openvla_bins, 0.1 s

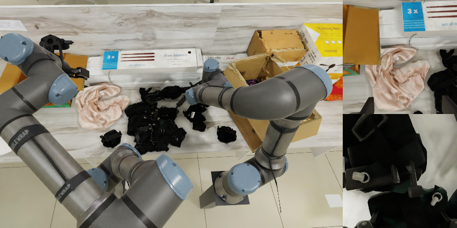R 213 -88 1200, 7 48 88, -46 -76 45, 73. L -385 -145 774, -2 5 100, 100 -2 2, 88. Camera 1007, 2 -50 -87

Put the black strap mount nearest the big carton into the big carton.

127 126 124 128 128 128 96 128 128 128 128 128 128 255
